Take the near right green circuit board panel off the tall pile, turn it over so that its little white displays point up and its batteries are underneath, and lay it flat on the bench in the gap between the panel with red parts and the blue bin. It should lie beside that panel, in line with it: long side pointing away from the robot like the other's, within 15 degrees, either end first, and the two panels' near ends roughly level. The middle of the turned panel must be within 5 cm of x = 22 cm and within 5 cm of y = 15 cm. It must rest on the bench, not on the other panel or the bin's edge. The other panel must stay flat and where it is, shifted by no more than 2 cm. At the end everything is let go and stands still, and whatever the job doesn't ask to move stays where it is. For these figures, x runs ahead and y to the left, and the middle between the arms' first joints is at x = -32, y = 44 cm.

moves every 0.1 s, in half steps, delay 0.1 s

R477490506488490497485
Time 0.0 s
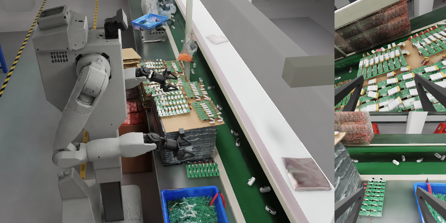C534 R540793600592537515516500401089e381783578 L521765720591538515503530405089e370785716

R453478512477480492485
R437474515472474488478
R434480511471474490486
R437482518471474490480
R441478523472474488488
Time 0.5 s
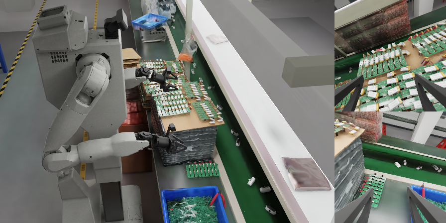C534 R528787604591534524533476408052e374776563 L521765720591538515503530405089e370785716

R446480524473474487485
R447484525473474487491
R452490528473474487490
R455490530473474487495
R462492532472474484495
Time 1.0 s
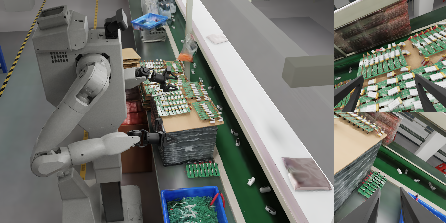C534 R516783610589530535546451426031e369766545 L521765720591538515503530405089e370785716

R464494531473474482500
R465498534475476483500
R465496534475476483500
R466494540475474483495e533472433
R467494538476474482495e543472430
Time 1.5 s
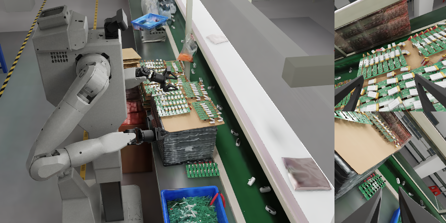C534 R508782618585526546550431447027e371759533 L521765720591538515503530405089e370785716

R469496539475474480500
R470496540476476479500
R473494544478476478500
R474492545478476478500e557492454
R478492548480476477500e566496455
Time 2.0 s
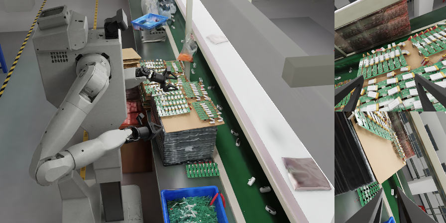C534 R498781630578522559544414475023e381755521 L521765720591538515503530405089e370785716

R481494545478474475500
R486494546479476474495
R483496551481476475495
R484502549481478478500
R492502540485482480500
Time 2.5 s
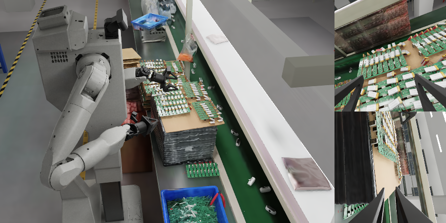C534 R492779643569518570526404498018e392757516 L521765720591538515503530405089e370785716

R498500532488486482500
R500502517492492490500
R500504514494492494500
R498506518493492493500
R498504518494492491500
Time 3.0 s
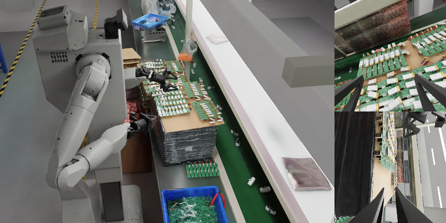C534 R491778649564516575516402507018e397760517 L521765720591538515503530405089e370785716

R500502514496494492500
R500504514494494494500
R499504516494492494500
R500504514494492494500
R500504510496496495500
